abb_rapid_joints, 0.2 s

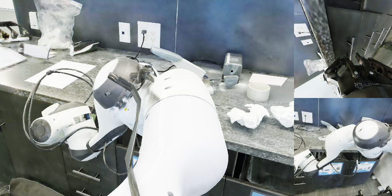R joints 24 82 43 -68 -139 133 35, 569 634 -92, 78 29 -55, -58 0 -82, 35. Camera -143 -21 571, 78 38 -49, 43 -90 0
MoveAbsJ [23.7,82.2,43.3,-68.4,-138.6,133.5,35.3], vmax, fine, tool0;
g_MoveTo 35.2;

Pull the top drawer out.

MoveAbsJ [25.3,85.0,43.1,-62.9,-137.8,135.1,31.8], vmax, fine, tool0;
g_MoveTo 35.0;
